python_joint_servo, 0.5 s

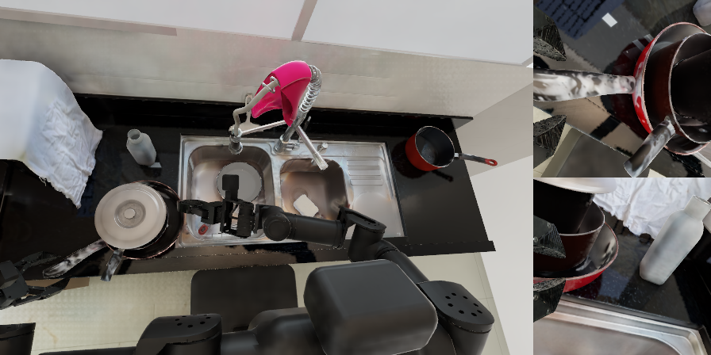R joints -41 -7 82 -88 -101 4 -32, 360 287 77, 34 75 -57, 27 -66 -70, 25. L joints -14 84 -97 -40 82 -62 -60, 181 615 53, 34 -51 -79, -84 -55 0, 64. Camera 149 202 1004, 30 -21 -93, -6 -98 20
right.servo_j([-0.723, -0.129, 1.434, -1.527, -1.768, 0.069, -0.565])
right.gripper.move(0.025)
left.servo_j([-0.247, 1.463, -1.698, -0.699, 1.437, -1.078, -1.050])
left.gripper.move(0.064)

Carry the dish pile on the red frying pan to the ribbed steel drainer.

right.servo_j([-0.746, -0.320, 1.378, -1.760, -1.829, 0.107, -0.635])
right.gripper.move(0.040)
left.servo_j([-0.294, 1.673, -1.664, -0.938, 1.328, -1.027, -1.003])
left.gripper.move(0.065)
